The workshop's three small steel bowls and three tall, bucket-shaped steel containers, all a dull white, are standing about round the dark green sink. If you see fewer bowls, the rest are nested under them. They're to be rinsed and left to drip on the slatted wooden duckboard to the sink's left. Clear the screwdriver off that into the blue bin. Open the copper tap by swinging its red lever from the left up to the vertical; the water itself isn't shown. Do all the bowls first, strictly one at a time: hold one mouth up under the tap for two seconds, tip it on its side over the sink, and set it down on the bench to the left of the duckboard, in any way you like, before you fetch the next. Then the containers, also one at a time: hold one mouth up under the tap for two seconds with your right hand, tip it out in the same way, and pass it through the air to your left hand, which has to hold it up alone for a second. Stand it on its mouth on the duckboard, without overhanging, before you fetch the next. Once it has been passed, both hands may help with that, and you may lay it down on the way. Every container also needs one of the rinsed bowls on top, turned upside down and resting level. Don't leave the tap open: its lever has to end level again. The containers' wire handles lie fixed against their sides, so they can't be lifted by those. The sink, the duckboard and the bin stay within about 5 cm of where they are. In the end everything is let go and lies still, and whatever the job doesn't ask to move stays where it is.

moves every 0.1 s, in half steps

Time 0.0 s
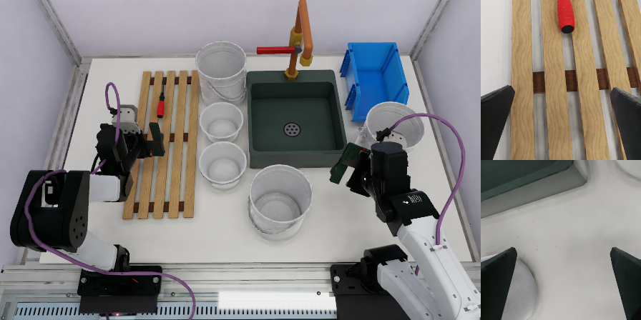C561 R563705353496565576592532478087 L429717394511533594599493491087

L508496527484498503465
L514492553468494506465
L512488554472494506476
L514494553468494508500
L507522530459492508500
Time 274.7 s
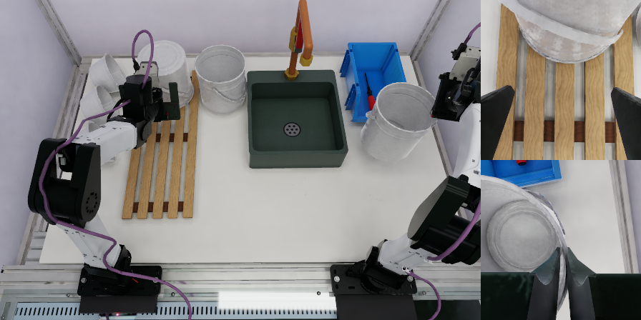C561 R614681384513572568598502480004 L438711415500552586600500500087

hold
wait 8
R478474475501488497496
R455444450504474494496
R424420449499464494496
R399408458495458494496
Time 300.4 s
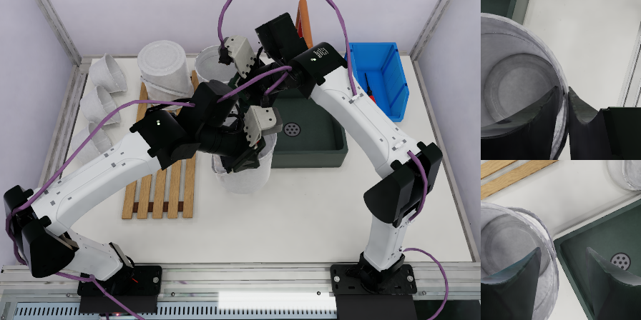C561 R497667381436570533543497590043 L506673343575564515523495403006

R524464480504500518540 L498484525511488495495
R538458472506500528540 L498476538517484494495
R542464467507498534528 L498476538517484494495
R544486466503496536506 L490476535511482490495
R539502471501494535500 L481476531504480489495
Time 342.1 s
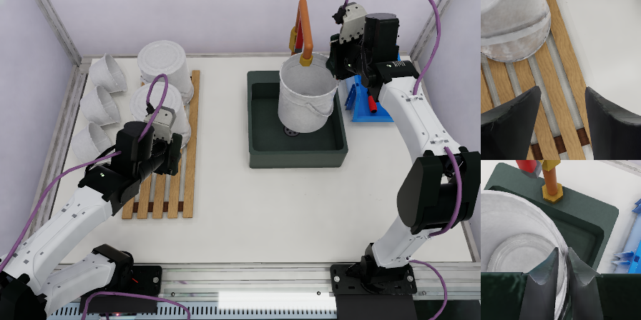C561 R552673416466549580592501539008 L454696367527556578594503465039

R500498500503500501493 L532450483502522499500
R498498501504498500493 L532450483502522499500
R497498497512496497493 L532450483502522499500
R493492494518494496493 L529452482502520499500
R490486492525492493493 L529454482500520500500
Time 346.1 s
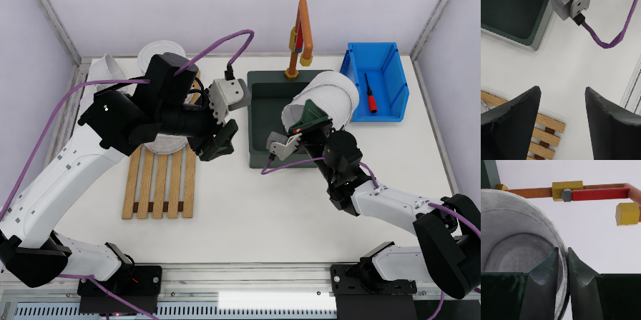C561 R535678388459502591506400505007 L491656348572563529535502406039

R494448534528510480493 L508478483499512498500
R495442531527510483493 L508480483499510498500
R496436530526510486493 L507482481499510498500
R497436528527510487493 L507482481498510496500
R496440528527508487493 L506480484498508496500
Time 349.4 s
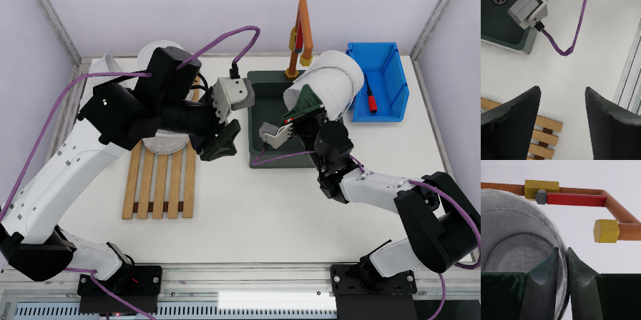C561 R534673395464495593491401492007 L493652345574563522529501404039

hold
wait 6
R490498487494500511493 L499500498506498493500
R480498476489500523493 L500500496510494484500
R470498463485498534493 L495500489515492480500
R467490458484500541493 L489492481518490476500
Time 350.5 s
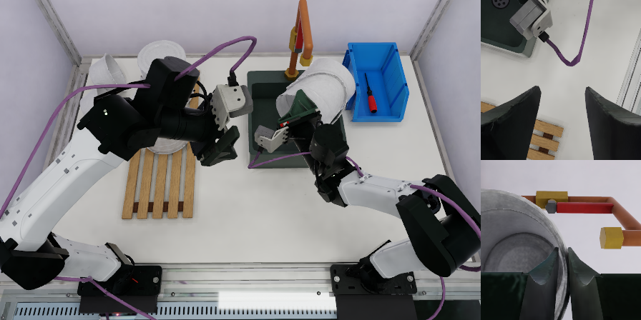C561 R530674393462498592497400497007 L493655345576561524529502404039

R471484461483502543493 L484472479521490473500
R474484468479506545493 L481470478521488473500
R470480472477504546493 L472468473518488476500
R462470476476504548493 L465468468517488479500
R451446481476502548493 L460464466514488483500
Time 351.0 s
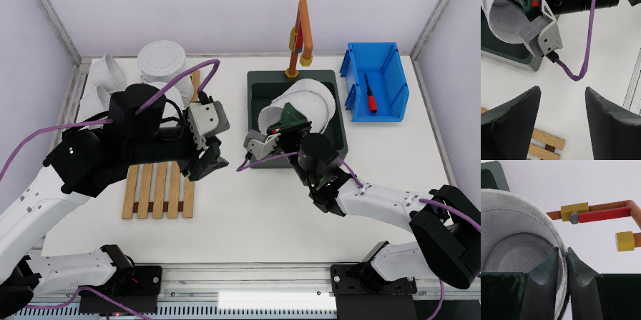C561 R521676384459503591521403513007 L488648337583544534532512406039

R444424484478500552493 L455464464512488488500
R439410486474498549493 L454464468509490491500
R438410489471496547493 L453468471505490497500
R457434493476498533493 L461484483501490502500
R456438490470496529493 L464476484497492503500
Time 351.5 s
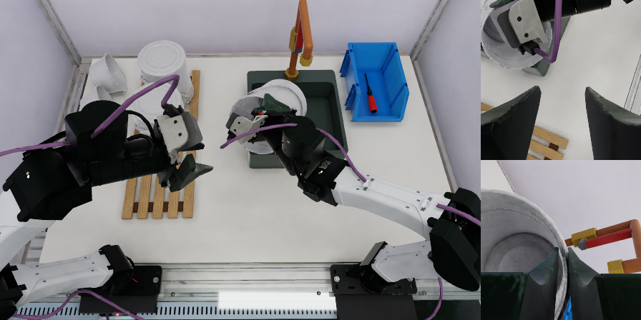C561 R508663382454505588543414527007 L482640331585535539535518408039

R448440489463494526493 L465470485496492506500
R438430485457488526493 L479472497493494510500
R428422483455484527493 L495480509491496513500
R435446479449482523493 L519516527484498518500
R440474475442482518493 L536546536480500523500
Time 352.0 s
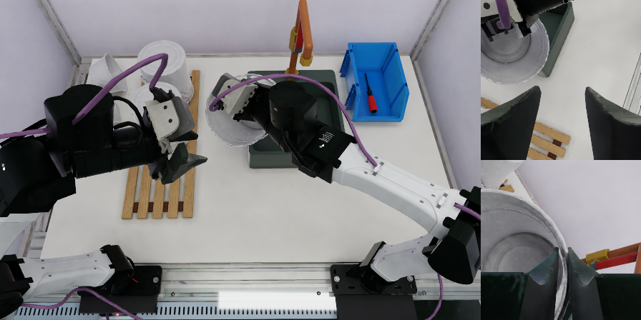C561 R499648381446512583552427544007 L481631330584535540536518409039

R452500472439482515493 L543560540477500522500
R460512470436482514493 L540554534481502516500
R474522472437482516493 L538544531484504512500
R482524475438484518493 L535536528485504507500
R497536484439486520493 L539536528487506506500
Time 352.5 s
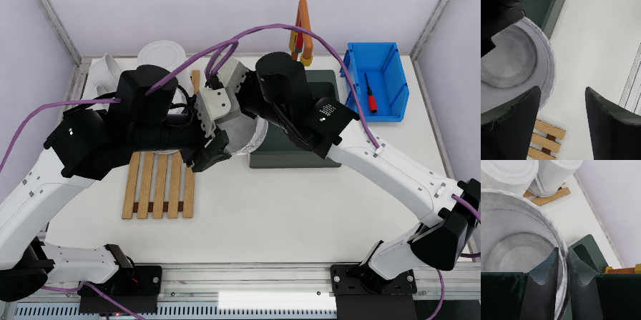C561 R491648376434534567548452573007 L491645339578553533533510406039

R502544490439488520493 L543540531485506507500
R508558498439486521493 L546540532487506506500
R508562503442486522493 L543534531489504505500
R504548500453488522493 L532522522494504501500
R501546497460490518493 L523510516496504500500
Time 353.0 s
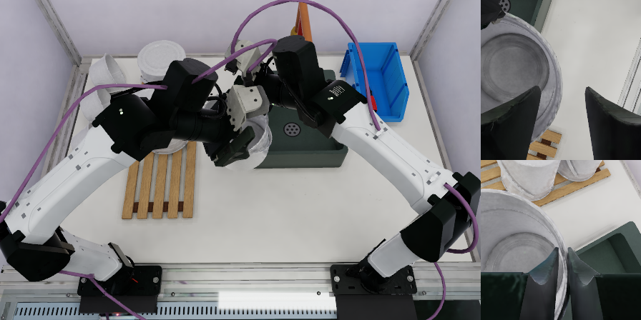C561 R495657379427544553547477585007 L499655345574562526530504405039

R497550493465490514493 L517502512
R496550495466492513493 L514500511497502497500
R495546498470494512493 L511504510
R499536503474496510493 L509504509497502499500
R499528503478498510493 L506500508
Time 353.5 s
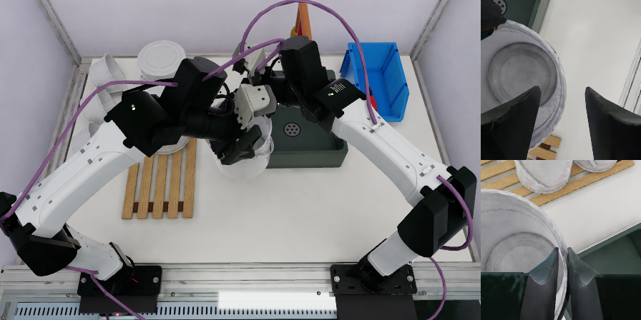C561 R496664380424547545544488589007 L502657346574563524529503404039

R498526501478498510493 L506500508
R497528499478498510493 L506500508497502499500
R497530499476498509493 L506500508
R497530497477498508493 L506500508
R496526495479498507493 L501498506
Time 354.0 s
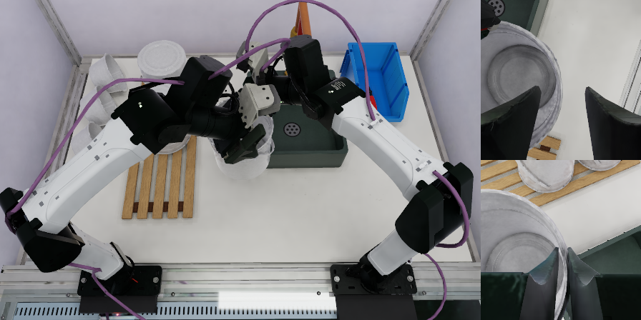C561 R497666382422547542543492590007 L504658347574564523529501404039

R494520492481500507493 L500496504
R494516492481500507493 L497494503
R494514492483500506493 L497494503
R494516492483500506493 L497494503
R497514493485500505493 L497494503
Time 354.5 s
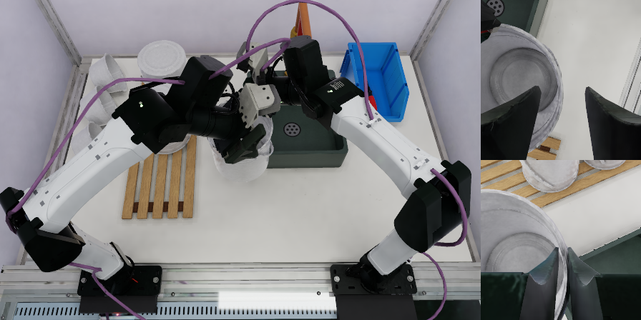C561 R496668381421547540543496590007 L504658347574564523529501404039

R499510494488502503493 L497494503
R500506496492502502493 L499494503
R500504496 L500496500
R500504496
R501504497
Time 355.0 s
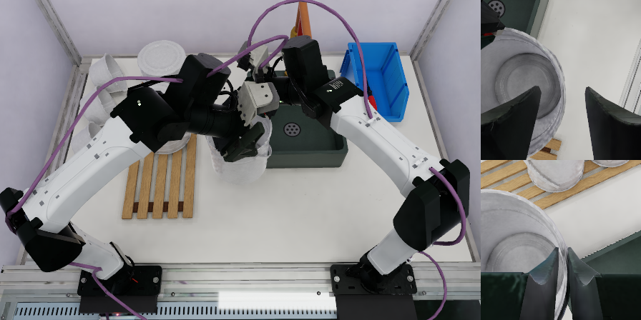C561 R496668381420547539544500590007 L503657347574563523528501404039

R501504497
R501504497
R501504497
R501504497
R502504499
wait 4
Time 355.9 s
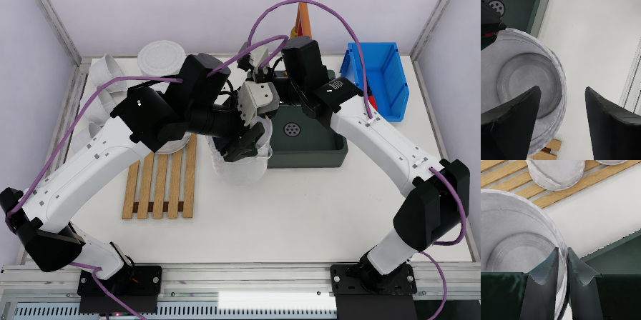C561 R496669381421548538544501590007 L503657347574563522528501404039

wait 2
L509518500
L516534501498500496500
L516542501
L513548499
L511532495
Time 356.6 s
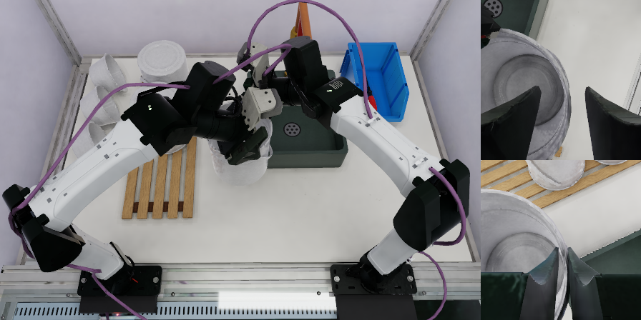C561 R496669380421548538544501590007 L505664349574563522528501404039

L508526494
L503518492
L500514491
L500512491
L499516489
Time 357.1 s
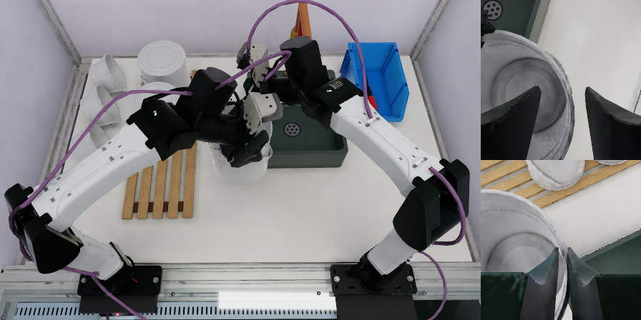C561 R496669381421548538544500590007 L506667350575562523528501404039

L498520490
L497522488
L497514488
L499508487
L499502487
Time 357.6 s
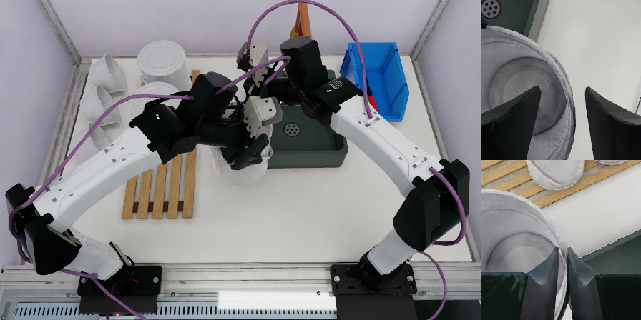C561 R496669381421548538544500590007 L506670350575562523528501404039

L497502488
L496504486
L496506486
L497504488
L498504492
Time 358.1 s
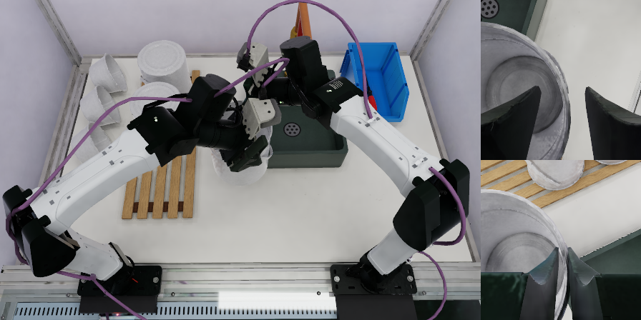C561 R497669381421548538544500590007 L506670349576561523528501404039

L500502496
L499504498
hold
hold
hold
hold
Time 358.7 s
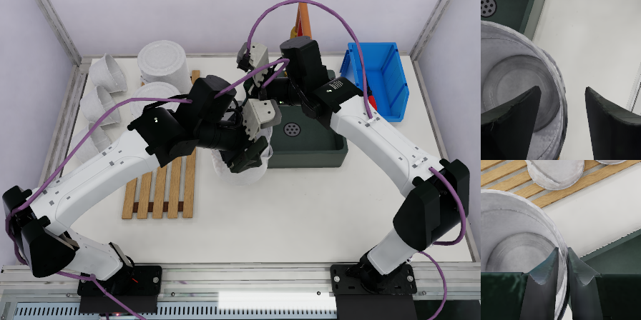C561 R497669381421548538544500590007 L506670348575562522529500404039

L501500502500500500460
L499500503500500500460
L499500503500500500475
R501496502
hold
hold
hold
hold
L502500495
L502500495
L502500495
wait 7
R500492500502500504540
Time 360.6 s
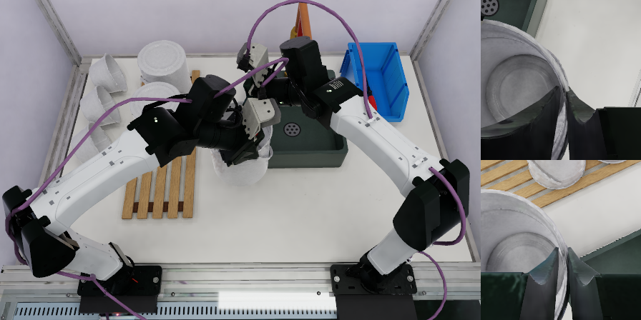C561 R496669380421548538543501590010 L506670348575562523530500404004

R502488499503500505540
R513474494506500513540
R525468482506498517540 L503490516508496498496
R540468473507498530539 L505482526514492496496
R543474465508496536526 L505482526513492494496
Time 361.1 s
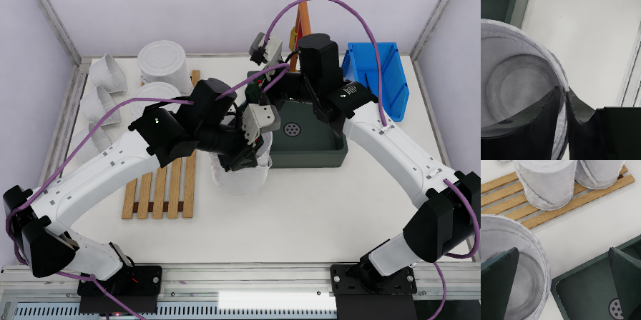C561 R500659381416533544546496589085 L505672345575564517526495404004

R542488463506492537500 L496478528507490492496
R540492466505488535500 L484474527501488488496
R540504464499484527500 L464470523488484484496
R547516458493480519500 L444466522477478478496
R545536450489478510500 L437466511467476471496
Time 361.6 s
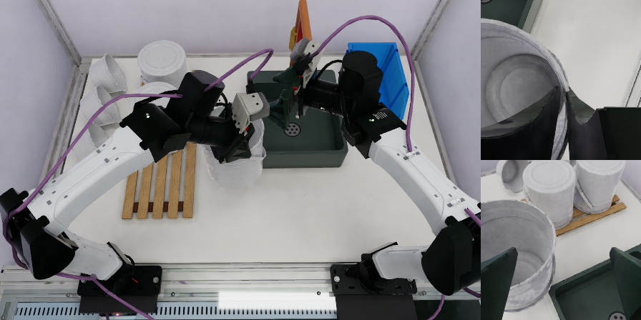C561 R511653377411511544544497590086 L500671351576562522535490407004

R541556446486476504500 L442466498463478467496
R532582441485476500500 L456474490458480462496
R524598443482478499500 L469480486457482460496
R519606445484480499500 L475486485455482459496
R516604449486482498500 L480484485456482457496
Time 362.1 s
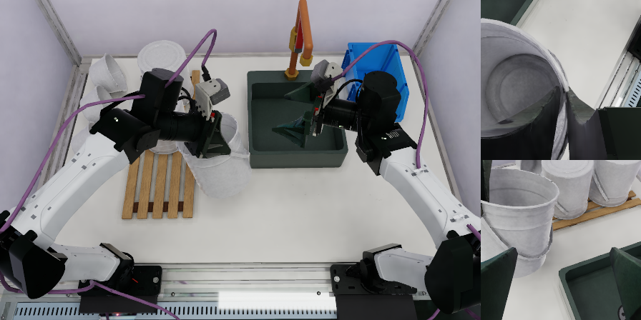C561 R517662369407508535535499594086 L490671353581553524547464420004

R515602451489484496500 L483482486457482454496
R514602454491484495500 L485480487457482454496
R515602456492484497500 L489480485458482453496
R515604456492486497500 L490480487458482453496
R513606457492486497500 L489484485458482451496
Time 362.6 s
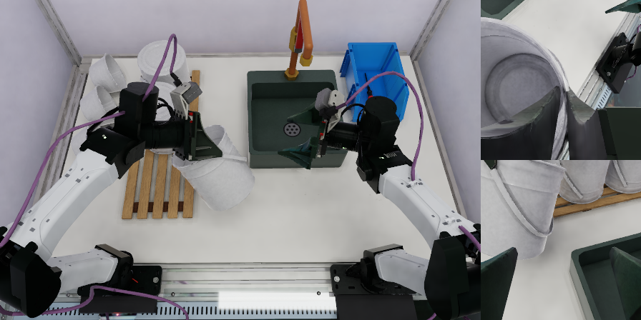C561 R520675362405508529529499596086 L485674353587542528549437440004

R510604456494486496500 L485482487458482451496
R507602457494484496500 L484482490458482451496
R503604459494486496500 L484482490458484451496
R497610460491486495500 L482482491459484450496
R494612459489486496500 L480484490458484451496
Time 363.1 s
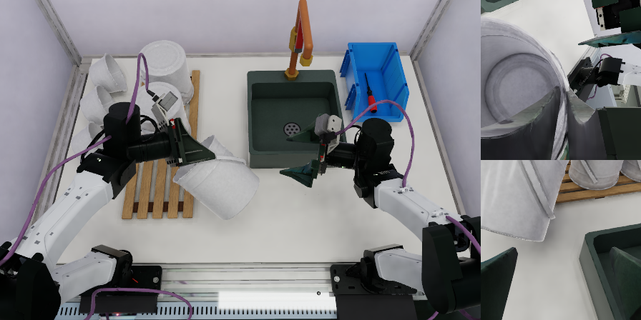C561 R521689357403507524523496597086 L480678354589528536541416464004

R486608460489486496500 L476484491458484451496
R480604461490486498500 L473484495458484451496
R467598462492486497500 L469488499458484451496
R461594463492486497500 L465492501458484451497
R454586468492490497500 L462494504456484452497
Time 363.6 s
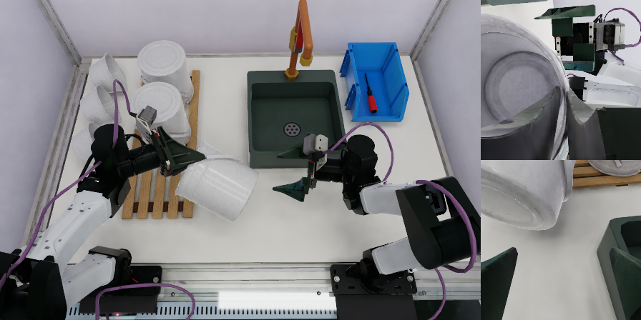C561 R516703354402507516516495599086 L473681355588516545524403489004

R451580474490494498500 L460496505456484452497
R446576479488498497500 L457498511454486453497
R446570483488500497500 L455508517450486455497
R444564488487502495500 L449518523447486456497
R440558495487502495500 L448524526446486459497
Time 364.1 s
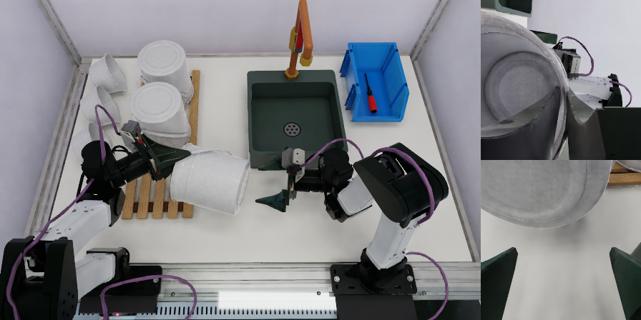C561 R504714350401507511510496599086 L464685360583509555502401513004

R438548504489504496500 L449528528446488463497
R443544506489504496500 L455526527449492466497
R456544505487506495500 L464526521453494471497
R468544502486506493500 L472524515457498474497
R476544500485504491500 L480522509461500478497
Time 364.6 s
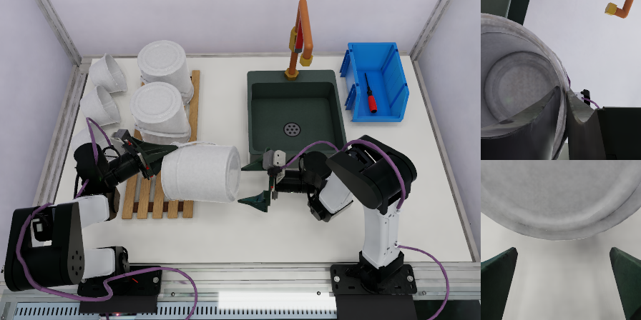C561 R494716352401505511510495599086 L456690366578510561487406532004

R479544497485504491500 L483520506464502479497
R482544495484502490500 L485516507467502482497
R486544493484502490500 L487514506470502483497
R488544492484502490500 L488512508470502483497
R490548492482502489500 L488510508470502483497
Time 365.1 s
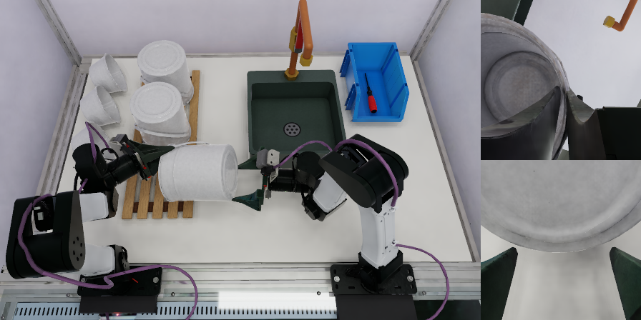C561 R490717353401504512511495599086 L453694368578513562483410539004

R489550490482502489500 L487510510470502483497
R492548488483500488500 L490504507475502483497
R495544489483500488500 L494504505475504485497
R499542489484500490500 L497502499478504486497
R501544488483500488500 L497500499478506486497
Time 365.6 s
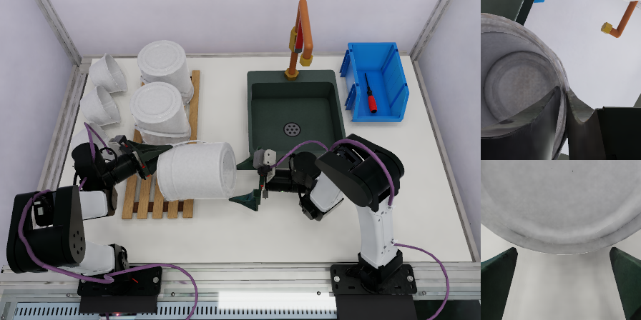C561 R489717353401504512512495599086 L452695369577513563482411542004

R503544488483500488500 L497500499478504486497
R503544488483500488500 L497500499478504486497
R503542488485500487500 L499502498481504487497
R502536490487500491500 L501504497484504490497
R504524494490500493500 L501504497488502492497
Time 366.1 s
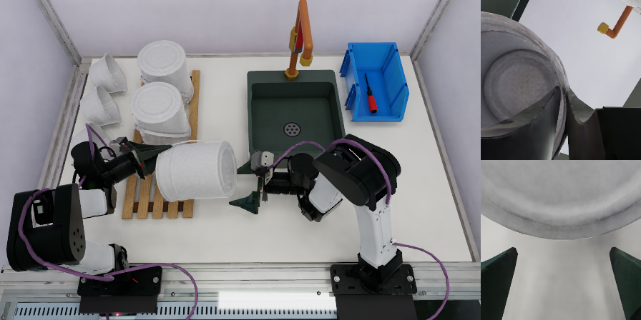C561 R489721352401508511511500599086 L452694369578514561478415547004

R503514497496500495500 L500502500494502496497
R502504499
hold
R500492500
R500490500
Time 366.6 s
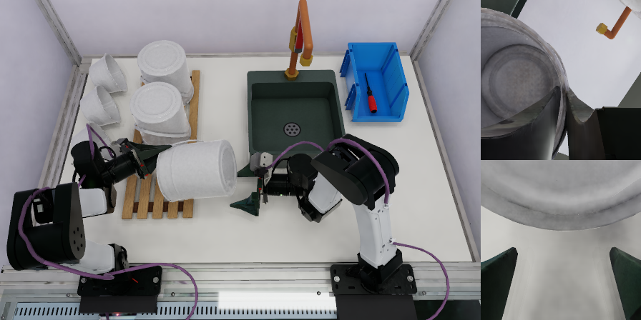C561 R489724352401511511512503599086 L452695369579514560477417551004

R500490500
R500490500
R500492500
R500492500
R500492500
R500492500
R500494500
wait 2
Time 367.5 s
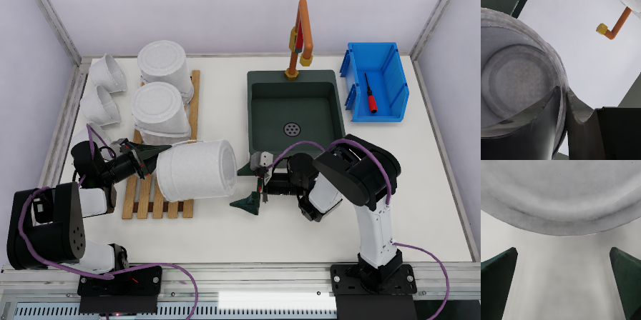C561 R489723352401510511512502599086 L452695369579514559477417551004

hold
hold
L503512497501502497497
L506524493503504492497
L506538493501504493497
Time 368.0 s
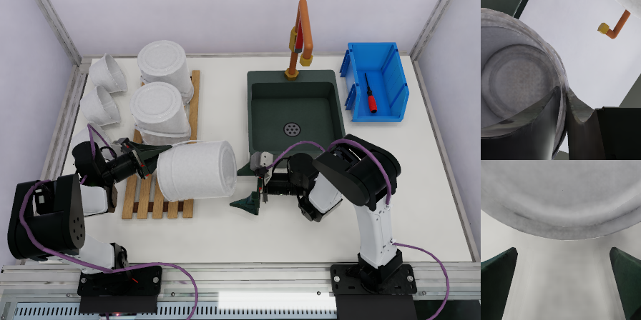C561 R489723352401510511512502599086 L452697370580513559477417550004

L506540489498502492497
L505520487
R494498501 L500506487505502496497
R487494500 L497510488
R487494500 L495512489
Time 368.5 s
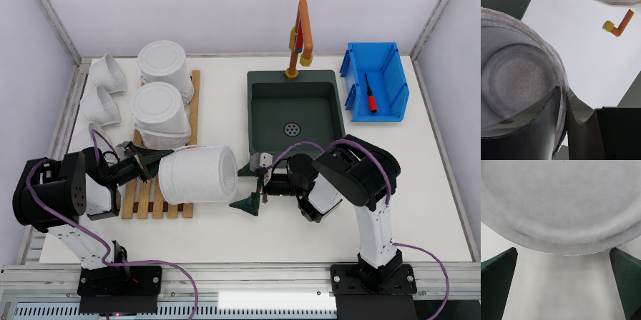C561 R488723351401510511511502599086 L452701369582510557476416548004

R484492503 L491514491495498498497
R484490508 L490516493493496499497
R480490509 L489516494491494500497
R476488509 L490516493491496500497
R476488511 L492514493491498500497
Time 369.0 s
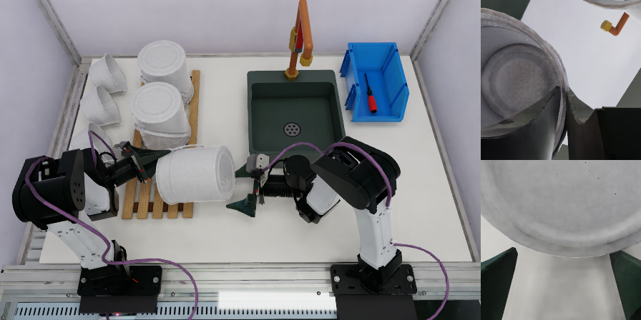C561 R486722350401511512512501599086 L450701369581509558476415547004

R479488512 L496514491490498498497
R484486512 L498514492490498498497
R485486511 L501512493492498497497
R487486510 L501512493493500499497
R487486510 L501512493490500498497
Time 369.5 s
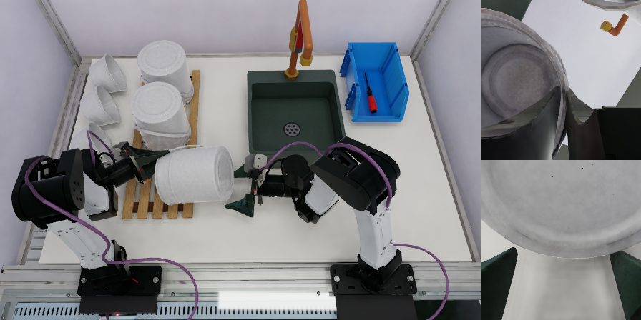C561 R486722351401512512512502599086 L449702369581509558476415547004

R487484510 L501512493490498498497
R489486510 L501512493493498499497
R492486506 L503510492493500499497
R495488503 L504510494493500499497
R496490500 L505508496493500499497
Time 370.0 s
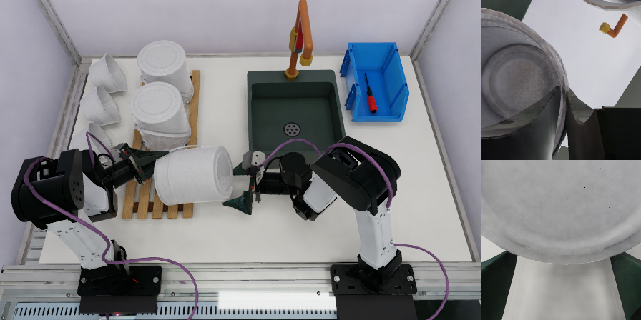C561 R485722352401512513513502599086 L449702369580509559475416548004

R497492499 L503508497
R497492499 L503508497
R497492499 L503508497
R497492499 L503508497
R497492499 L503508497
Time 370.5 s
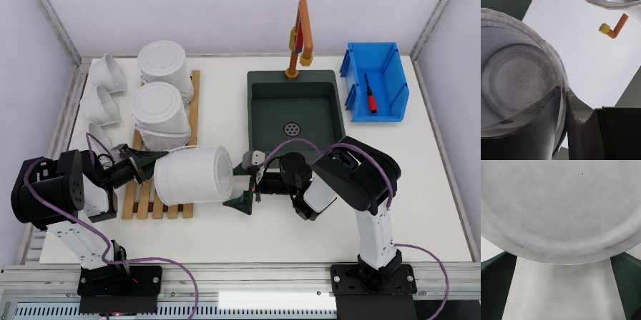C561 R485722352402512513513503599086 L449702369580510559475416548004

R497492499 L503508497
R497492499 L504506498
R497492499 L504506498
R497492499 L502506499
R497492499 L504506498
R497492499 L504506498
R497492499 L504506498
R497492499 L501506497498502501540
R497492499 L501506497498502501540
R498496501 L495504498502500514540
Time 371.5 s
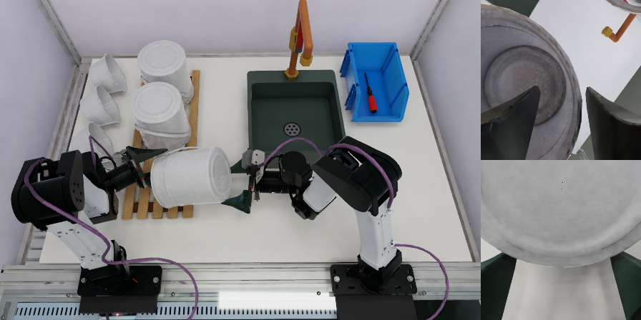C561 R483718352401508511510499599087 L450705367581513557474421556043

R506514499497504497500 L484492508515498528512
R512528501492506493500 L472486511523498545507
R512530501490506492500 L466484516526500556500
R512530501490506492500 L454496515520498563500
R512530501490506492500 L451510507512496565500
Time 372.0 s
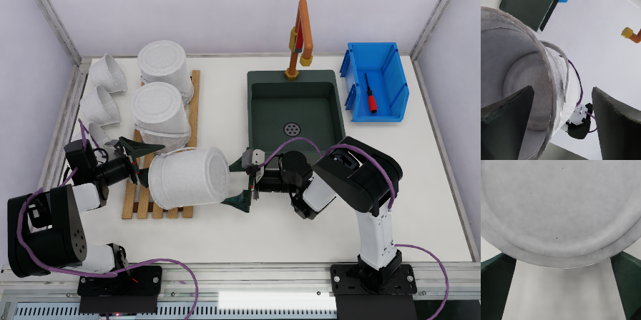C561 R483717352401506510510498600087 L448701367579524557491413549052

R511530499490506493500 L445514495509496566500
R511530499490504493500 L440510488510496568500
R509526500492504493500 L446496488500494562500
R504518500493502494500 L453484489492492554500
R503508501 L463478491478486543500
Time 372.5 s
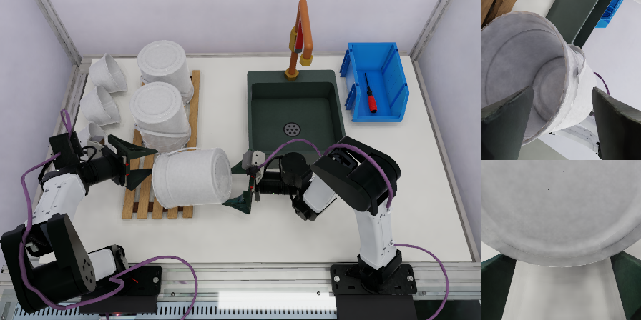C561 R484720352401510512512501599087 L441701363566550556519417553052

L467474491468480537500
L472472493462476533500
L474468492459472530500
L475470494455468527500
R499496498 L473476495454466525500
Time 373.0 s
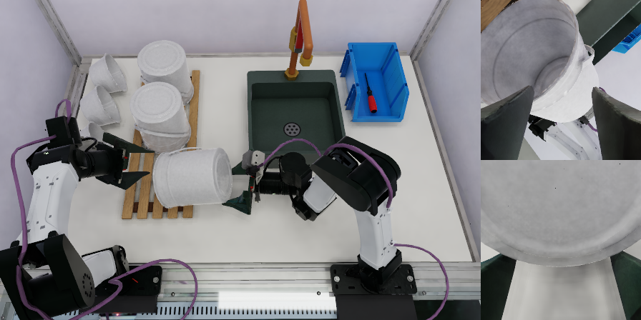C561 R484721352401511513513502599087 L439696359552573545523437574052

R499496498 L473482495454464525500
R499496498 L472486496454464525500
R499496498 L471490498454464525500
R499496498 L469490499454462525500
R499496498 L471492504470470521500
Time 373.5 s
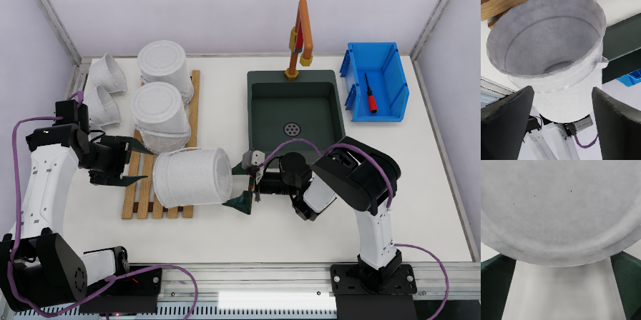C561 R484721352401511513513502599087 L439694355538589526516466593052

L471492509483478516500
L474492514497484512500
L477488522505490511500
L479486527509492509500
L480484529510494508500
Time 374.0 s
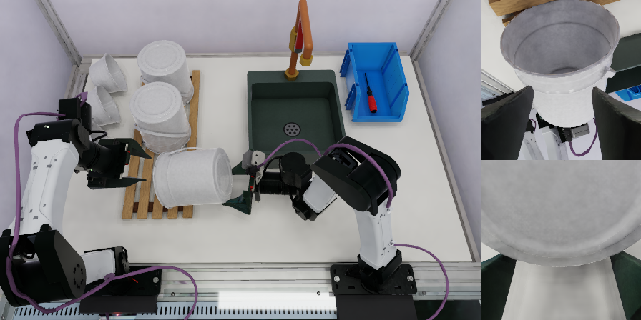C561 R484721352401511513513502599087 L438695353534592520512475596052

L484486527510496508500
L490492520507498506500
L493498514506498504500
L496498511
L499498507
